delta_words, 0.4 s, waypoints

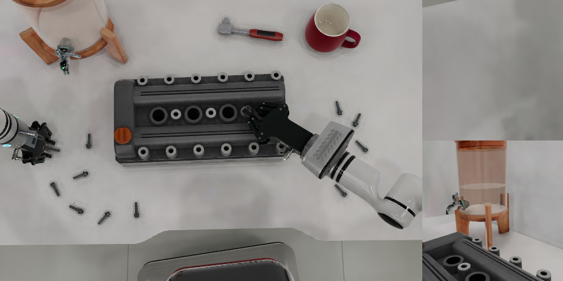R 79 860 234, -75 31 58, 61 0 79, 12. L -355 948 173, 9 100 -2, 20 1 98, 23. Camera 972, 0 98 20, 100 0 0

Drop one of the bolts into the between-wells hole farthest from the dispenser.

R left 1 down 6 away 1 tipaway 0 close 12 L left 1 down 10 away 1 tipaway 0 close 1
